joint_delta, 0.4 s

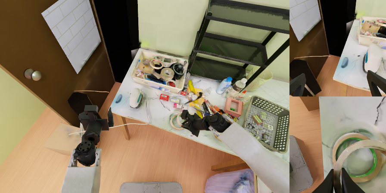R joints 1 -43 30 103 -4 -36 39, 445 -164 72, 26 50 -82, 89 -46 0, 11. L joints -30 4 4 -127 3 26 0, 455 258 248, 94 2 -33, 1 -100 -3, 89. Torso joints -170. Base. Camera 162 60 835, 53 -1 -85, 0 -100 1

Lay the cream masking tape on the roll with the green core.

R480506521486513514513489 L500500500500500500500499 B500500500
